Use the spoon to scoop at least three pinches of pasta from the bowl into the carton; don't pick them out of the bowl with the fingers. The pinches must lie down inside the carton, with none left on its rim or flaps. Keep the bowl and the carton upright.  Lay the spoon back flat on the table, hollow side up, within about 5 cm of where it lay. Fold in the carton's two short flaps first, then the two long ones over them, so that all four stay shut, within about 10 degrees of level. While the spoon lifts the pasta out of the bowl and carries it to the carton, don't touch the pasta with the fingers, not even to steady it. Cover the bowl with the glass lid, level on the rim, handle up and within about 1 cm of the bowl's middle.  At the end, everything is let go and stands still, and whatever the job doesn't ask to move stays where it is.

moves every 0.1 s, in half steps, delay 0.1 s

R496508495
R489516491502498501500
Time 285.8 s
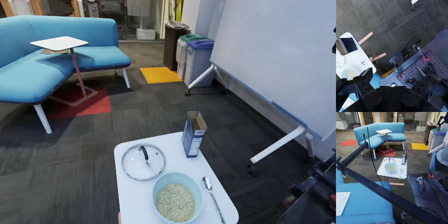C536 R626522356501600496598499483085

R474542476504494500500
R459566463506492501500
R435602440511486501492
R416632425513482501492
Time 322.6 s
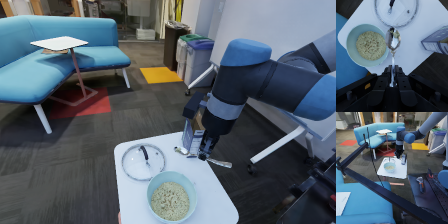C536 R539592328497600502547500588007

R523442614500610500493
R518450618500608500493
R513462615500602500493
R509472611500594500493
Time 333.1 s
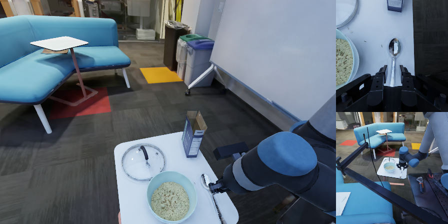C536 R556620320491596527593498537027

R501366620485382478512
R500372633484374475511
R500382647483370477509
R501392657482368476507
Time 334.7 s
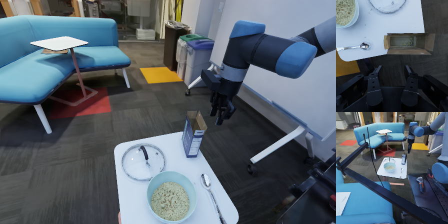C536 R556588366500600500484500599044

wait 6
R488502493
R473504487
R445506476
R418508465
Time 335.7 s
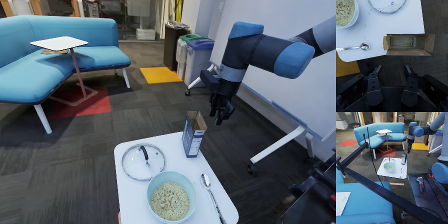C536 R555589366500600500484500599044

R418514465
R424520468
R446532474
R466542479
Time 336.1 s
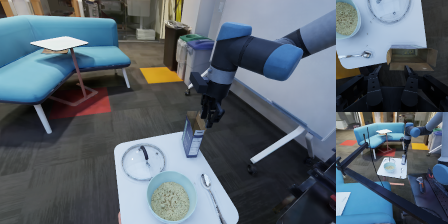C536 R546590363500600500484500599044

R479544493
R488540505
R489532528
R488522546
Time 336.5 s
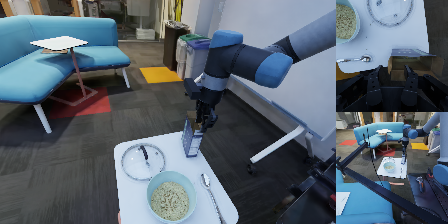C536 R543595361500600500484500599044

R488520558
R487520564
R490524559
R491530552
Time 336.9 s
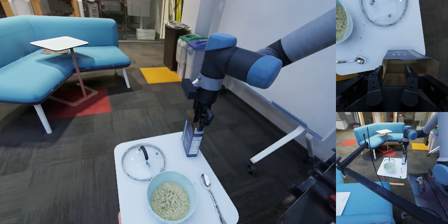C536 R541598367500600500484500599044

R495532536
R496532523
R497522514
R498512508
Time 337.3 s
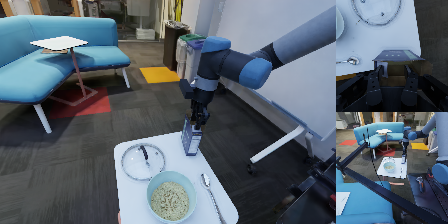C536 R541602372500600500484500599044

R499470511
R497432514
R495418529
R492414546
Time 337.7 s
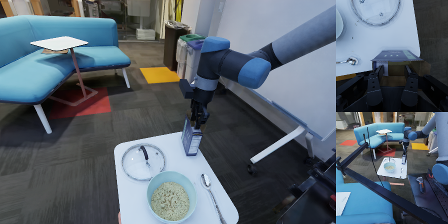C536 R540600373500600500484500599044

R489436568
R487460584
R489494572
R492522555
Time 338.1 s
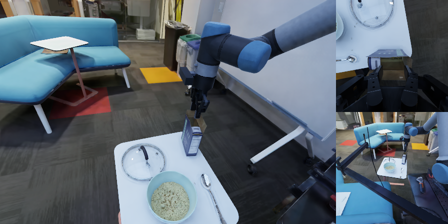C536 R539592380500600500484500599044

R495532525
R499534502
R503528474
R507520451
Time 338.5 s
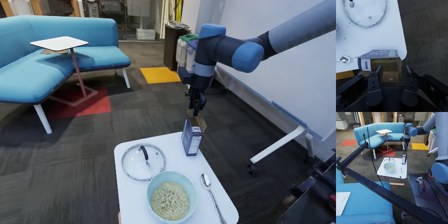C536 R539595385500600500484500599044

R509520439
R511520432
R509522439
R508526445
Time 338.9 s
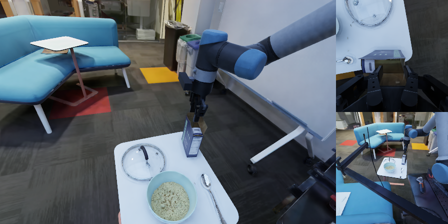C536 R540598379500600500484500599044

R505528459
R501528473
R501522482
R500520488
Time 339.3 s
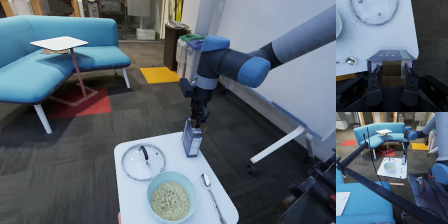C536 R541601374500600500484500599044

R500512491
R499506493
R499474493
R501442494
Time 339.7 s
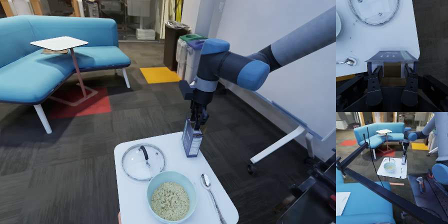C536 R541603374500600500484500599044

R501418494
R498402495
R498420496
R497442498
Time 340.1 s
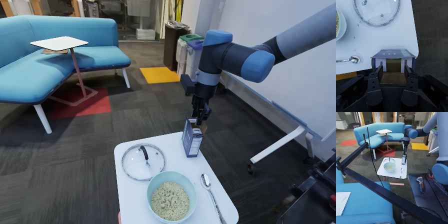C536 R541596373500600500484500599044

R497464498
R497478498
R497486498
R497490498
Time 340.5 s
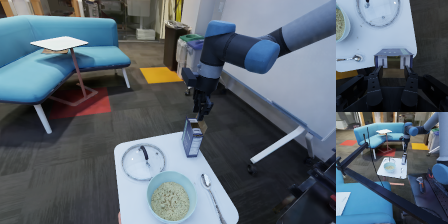C536 R541591373500600500484500599044

R497492498
R498494499
hold
hold
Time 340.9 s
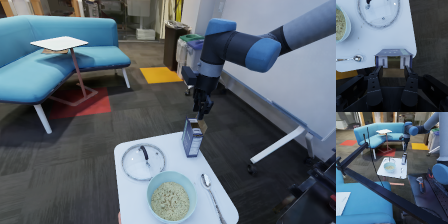C536 R541590373500600500484500599044

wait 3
R519502504
R538500510
R564504513
R587506517
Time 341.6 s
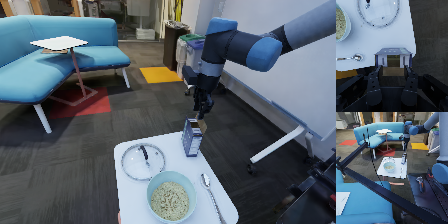C536 R542589373500600500484500599044

R577522514
R562536512
R528538504
R497534501
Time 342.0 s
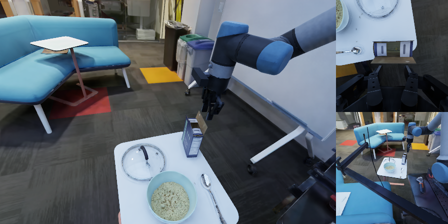C536 R550591375500600500484500599044

R472530496
R458526493
R448528491
R444534489
